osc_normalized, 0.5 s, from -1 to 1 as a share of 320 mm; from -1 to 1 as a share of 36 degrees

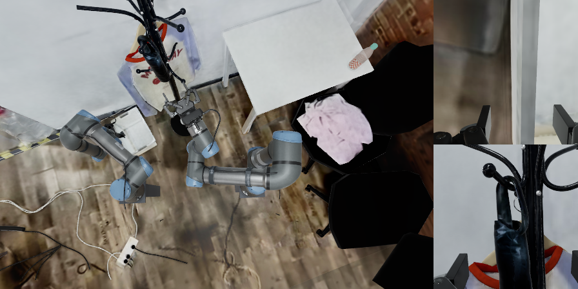R 390 22 1253, 84 48 26, 49 -87 0, 88. L 447 629 185, 5 -9 -99, 47 -88 11, 57. Camera -42 -119 2160, 20 -3 -98, -5 -100 2

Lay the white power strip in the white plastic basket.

[0.000, 0.000, 0.000, 0.000, 0.000, 0.000, -1.00, -0.006, 0.007, 0.096, 0.000, 0.000, 0.000, -0.30]
